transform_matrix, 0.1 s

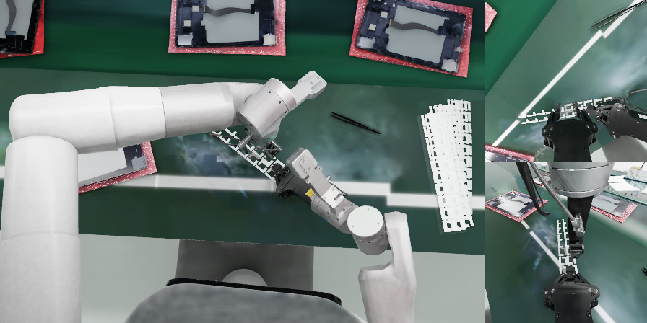R 320 -58 13, 54 61 -58, 75 -66 0, 0. L 371 -21 24, 5 -3 -100, -68 -73 -1, 35. Camera 142 11 848, 22 1 -97, 5 -100 0
right matrix: 0.384 0.750 0.538 0.320 0.433 -0.661 0.613 -0.058 0.816 -0.002 -0.579 0.013; gripper: 0.000
left matrix: 0.733 -0.678 0.046 0.371 -0.678 -0.735 -0.029 -0.021 0.053 -0.010 -0.999 0.024; gripper: 0.035

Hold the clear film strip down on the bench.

right matrix: 0.394 0.749 0.534 0.319 0.435 -0.663 0.609 -0.059 0.810 -0.007 -0.587 0.009
left matrix: 0.735 -0.677 0.038 0.368 -0.676 -0.736 -0.033 -0.022 0.050 -0.001 -0.999 0.019; gripper: 0.034
